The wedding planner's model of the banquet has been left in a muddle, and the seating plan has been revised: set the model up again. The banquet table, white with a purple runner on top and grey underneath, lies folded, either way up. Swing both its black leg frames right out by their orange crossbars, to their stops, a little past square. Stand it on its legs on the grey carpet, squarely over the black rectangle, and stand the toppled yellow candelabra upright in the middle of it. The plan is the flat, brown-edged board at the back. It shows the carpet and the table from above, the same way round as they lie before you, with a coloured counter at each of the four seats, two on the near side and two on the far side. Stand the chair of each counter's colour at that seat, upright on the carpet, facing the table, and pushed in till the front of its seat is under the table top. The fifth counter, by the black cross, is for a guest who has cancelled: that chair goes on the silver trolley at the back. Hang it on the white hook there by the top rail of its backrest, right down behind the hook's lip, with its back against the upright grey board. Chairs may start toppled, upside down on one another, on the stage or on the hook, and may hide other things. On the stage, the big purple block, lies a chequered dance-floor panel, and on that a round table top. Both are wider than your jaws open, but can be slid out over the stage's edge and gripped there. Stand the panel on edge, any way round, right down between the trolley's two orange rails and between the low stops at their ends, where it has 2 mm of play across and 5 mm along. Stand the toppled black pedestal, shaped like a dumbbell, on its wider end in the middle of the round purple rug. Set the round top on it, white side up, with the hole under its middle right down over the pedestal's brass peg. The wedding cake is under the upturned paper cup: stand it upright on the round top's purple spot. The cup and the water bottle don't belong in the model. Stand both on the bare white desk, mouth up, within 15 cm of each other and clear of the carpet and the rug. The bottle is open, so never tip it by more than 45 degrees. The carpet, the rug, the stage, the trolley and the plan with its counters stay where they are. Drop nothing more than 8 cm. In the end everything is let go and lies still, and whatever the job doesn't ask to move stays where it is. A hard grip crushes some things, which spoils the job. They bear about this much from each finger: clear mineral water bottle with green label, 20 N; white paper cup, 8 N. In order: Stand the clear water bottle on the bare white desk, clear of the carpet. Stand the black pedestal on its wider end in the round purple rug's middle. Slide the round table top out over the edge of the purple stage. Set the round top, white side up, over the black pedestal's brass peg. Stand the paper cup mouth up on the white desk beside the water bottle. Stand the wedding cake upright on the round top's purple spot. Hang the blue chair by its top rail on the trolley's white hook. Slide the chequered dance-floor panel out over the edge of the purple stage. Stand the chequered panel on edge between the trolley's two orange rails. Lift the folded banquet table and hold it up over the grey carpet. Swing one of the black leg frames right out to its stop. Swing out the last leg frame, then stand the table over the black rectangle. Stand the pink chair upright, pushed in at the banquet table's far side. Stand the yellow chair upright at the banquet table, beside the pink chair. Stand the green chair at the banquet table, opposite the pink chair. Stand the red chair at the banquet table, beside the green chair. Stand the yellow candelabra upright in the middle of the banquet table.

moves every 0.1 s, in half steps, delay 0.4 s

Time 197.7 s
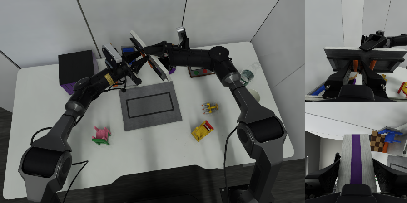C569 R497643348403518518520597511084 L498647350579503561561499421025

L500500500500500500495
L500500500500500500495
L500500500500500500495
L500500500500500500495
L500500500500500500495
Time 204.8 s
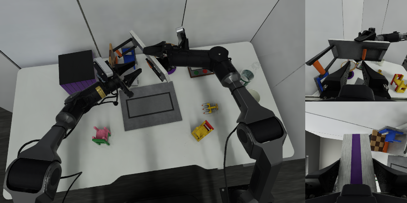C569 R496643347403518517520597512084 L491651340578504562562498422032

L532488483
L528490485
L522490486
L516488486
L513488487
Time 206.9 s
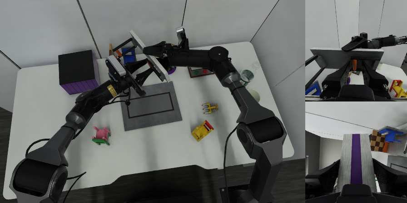C569 R496643347403518517520597511084 L502645339580501560560500420032

L501516508
L501516508
L501514506498498502495
R496500498 L502508504500498502495
R496500498 L500502502500500500495
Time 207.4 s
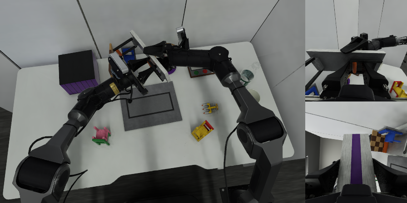C569 R496643347403518518520597511084 L504645340581501559559500419032

L500500502500500500495
L500498502500500500495
L500498500502500500495
L500498500502500500495
L500498500500500500495
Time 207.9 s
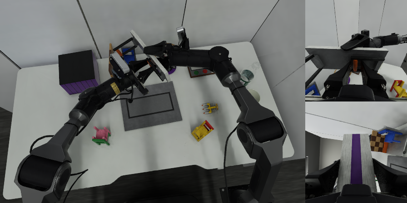C569 R496643348403518518520597511084 L504647341580503559559499420025

L500498500500500500495
L498498500500500500495
L500500500500500500495
L500500500500500500495
L500500498500500500495
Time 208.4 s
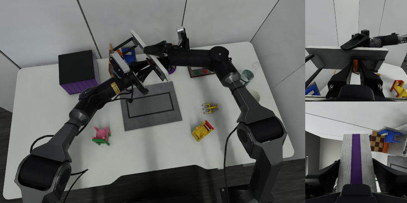C569 R497643348403518518520597511084 L504647341580503559559499420018

hold
hold
hold
L492502495500500500508
L485504492
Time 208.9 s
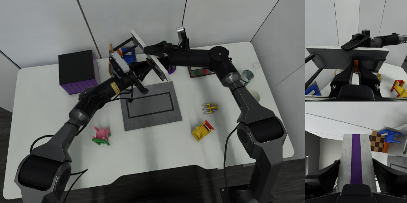C569 R497643348403518518520597511084 L504647341580503560560500420011

L475508485
L470510477
R504496502 L471512471
R511496507 L473514467
R513496509 L478512463
R511496509 L484510464
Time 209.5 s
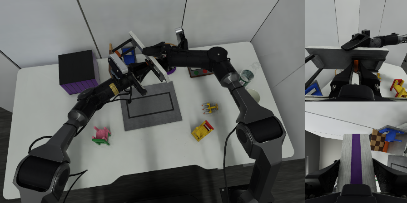C569 R495644346403518516520597511084 L502648340580503560560499420011

R509496507 L489506475
R504496502 L494502483
L497498490
L497498492
L497500494500500498521
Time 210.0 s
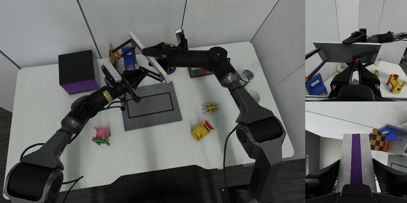C569 R496644347403518516520597511084 L498650335580504560560499420011

L497500494500500498521
L496498496502500498512
R494504495 L496492500
R495504493 L498492502
R495504493 L498494502
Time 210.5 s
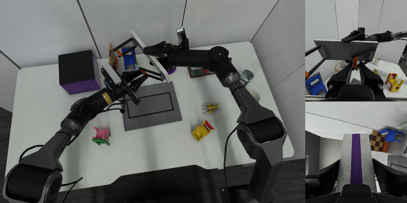C569 R496643347403518518520597511084 L497651333580504560560499420025

R495504493
R496504496 L516492518
R496504496 L534488534
R496504498 L531492532
R498504500 L520506520
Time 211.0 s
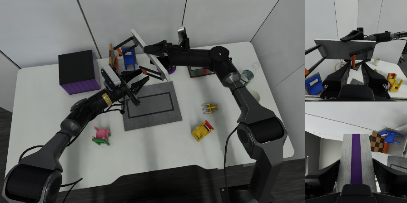C569 R497643348403518519520597511084 L497650333580503559559499420031

L508518499494500501500
L506520487494500501500
L505522468494500501500
L505518456
L504512448
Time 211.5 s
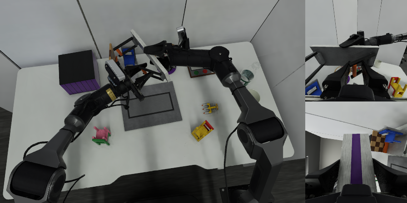C569 R497643347403518518520597511084 L501647336581501559559502419031

L506510442
L513508439
R502500504 L521506436
L529502437
R502500504 L535500439502506500500
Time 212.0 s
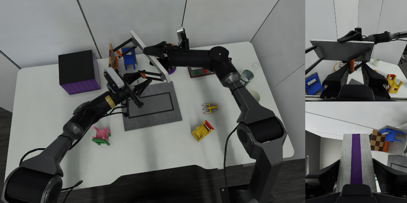C569 R496643347403518517520597511084 L499650330579503561561499421031

L536496450
L535496460
L525498477
L516500486
L515502488
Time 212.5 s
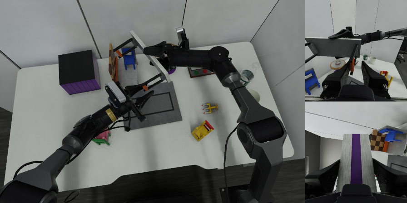C569 R496643347403518517520597511084 L501652320579504561561499421031

L515502488
L516502486
L515502488
L500502502
L486502515
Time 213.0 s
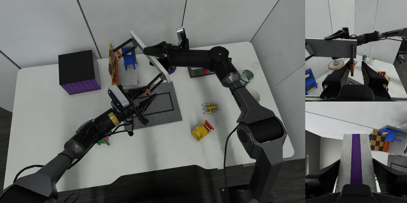C569 R496643347403518516520597511084 L504651317579503561562499421031

L484500516
L475504509
L470508501
L468512497
L468514495
L470510495
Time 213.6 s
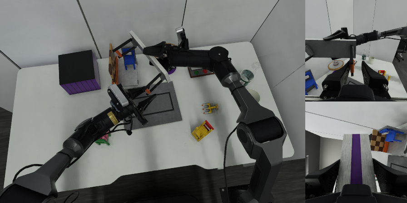C569 R496643347403518517520597512084 L503651317580503559559501420032

L472508495
L474508497
L474508497
L474508501
L477506506
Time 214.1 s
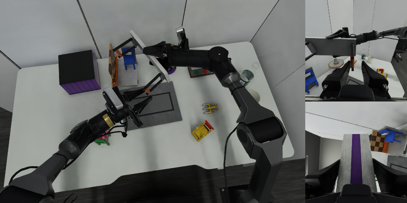C569 R496643347403518518520597512084 L500652315581503559559499419032

L481506508
L483504510
L483504510
L483504510
L485504510
